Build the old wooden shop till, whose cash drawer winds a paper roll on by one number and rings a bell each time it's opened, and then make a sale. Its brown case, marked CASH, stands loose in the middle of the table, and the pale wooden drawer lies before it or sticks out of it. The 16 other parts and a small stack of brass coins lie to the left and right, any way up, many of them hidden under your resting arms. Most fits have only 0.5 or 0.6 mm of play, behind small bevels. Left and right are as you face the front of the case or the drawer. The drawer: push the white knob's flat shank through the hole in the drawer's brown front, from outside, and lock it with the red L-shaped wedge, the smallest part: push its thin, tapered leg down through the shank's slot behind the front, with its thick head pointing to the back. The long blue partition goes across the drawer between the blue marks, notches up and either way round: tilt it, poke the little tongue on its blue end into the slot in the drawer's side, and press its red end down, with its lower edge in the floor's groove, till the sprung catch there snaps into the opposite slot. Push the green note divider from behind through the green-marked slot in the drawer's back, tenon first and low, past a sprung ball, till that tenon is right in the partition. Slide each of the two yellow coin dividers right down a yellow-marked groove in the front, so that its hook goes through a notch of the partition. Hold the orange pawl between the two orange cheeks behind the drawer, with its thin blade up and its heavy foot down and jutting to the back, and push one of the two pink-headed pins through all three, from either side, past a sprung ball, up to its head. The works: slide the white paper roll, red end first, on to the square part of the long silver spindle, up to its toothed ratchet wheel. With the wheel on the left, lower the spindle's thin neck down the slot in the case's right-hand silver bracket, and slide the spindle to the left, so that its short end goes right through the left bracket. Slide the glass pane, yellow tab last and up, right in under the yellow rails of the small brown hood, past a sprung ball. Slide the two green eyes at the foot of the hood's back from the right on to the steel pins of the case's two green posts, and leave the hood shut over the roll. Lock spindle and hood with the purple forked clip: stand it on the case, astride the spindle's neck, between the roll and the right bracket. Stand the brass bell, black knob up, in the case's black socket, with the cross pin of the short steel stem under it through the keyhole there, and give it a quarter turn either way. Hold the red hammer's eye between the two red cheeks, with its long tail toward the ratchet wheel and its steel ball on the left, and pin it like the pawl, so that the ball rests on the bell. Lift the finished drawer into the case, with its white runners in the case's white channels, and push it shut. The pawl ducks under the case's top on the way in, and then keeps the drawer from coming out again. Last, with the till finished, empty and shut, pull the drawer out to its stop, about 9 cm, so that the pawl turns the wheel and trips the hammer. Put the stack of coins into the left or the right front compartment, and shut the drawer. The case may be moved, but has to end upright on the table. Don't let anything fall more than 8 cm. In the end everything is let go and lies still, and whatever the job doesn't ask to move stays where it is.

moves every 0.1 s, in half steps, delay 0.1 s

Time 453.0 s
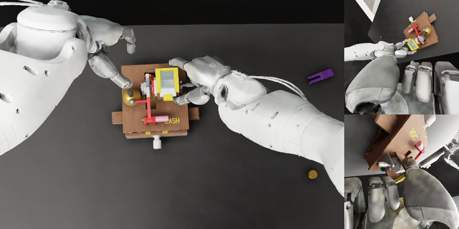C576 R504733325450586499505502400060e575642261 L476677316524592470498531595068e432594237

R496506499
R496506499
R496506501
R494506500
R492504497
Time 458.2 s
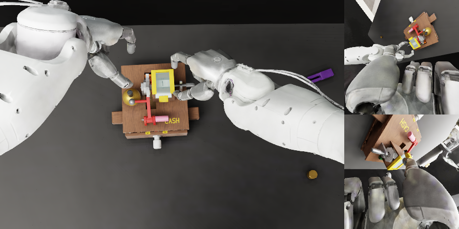C576 R505720325449586498505501400047e580633260 L476677316524592470498531595069e432594237

R501452504502502501494
R501488503
hold
hold
hold
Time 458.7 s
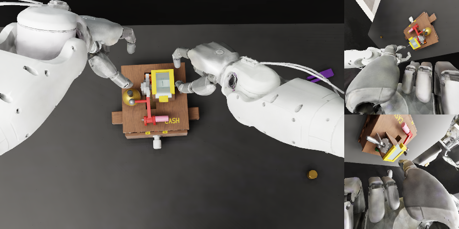C576 R505712325449586499505502400032e584628259 L476677316524592470498531595069e432594237

R515502512503498499500e503502499
R555512537511494493500e512512496
R609526558518490485500e527522491
R662540565519486477500e537530486
R706552553516484467500e543534481
R737558528509484458500e545534476
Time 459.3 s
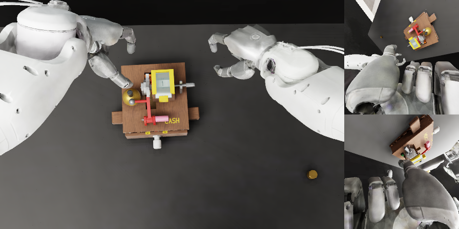C576 R533718338462592507516514402032e589632257 L477677316524592470498531595069e432594237

R745558499501484456500e543532475
R730548476494486457500e537528475
R686532467489490464500e528520480
R611518474493496478500e517512487
R540506489496500492500e506504496
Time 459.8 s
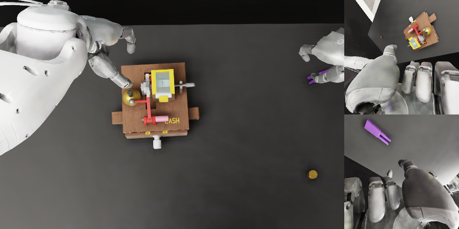C576 R592731335498600502532503405032e598639251 L477677316524592470498531595069e432594237

R505500498
hold
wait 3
R501508498501500498500e500502500
R504524495500500489500e498508499
R509542493500502477500e498512499
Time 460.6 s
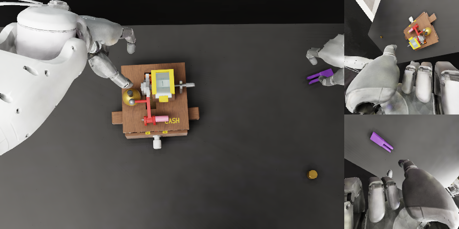C576 R593732334501600502532501405032e599640251 L477677316524592470498531595069e432594237

R512552491503502467500e498514499
R513552494507500462500e498518499
R510544502512500462500e497520497
R506532506517496466500e497518497
R500520511519494471500e499516497
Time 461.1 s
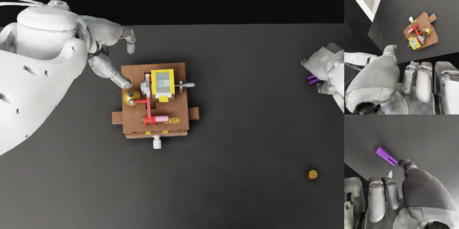C576 R596744334533594509531498405032e598644251 L477677316524592470498531595069e432594237

R498510512517496476500e499512497
R497504508509496486500e498506499
Re500502500
hold
hold
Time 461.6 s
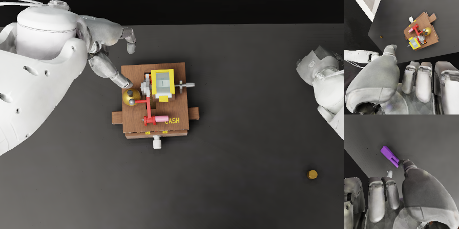C576 R595746336545587519534503406032e598647250 L477677316524592470498531595069e432594237

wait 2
R506510502
R511520504
R506518502
R506516502
R509520503
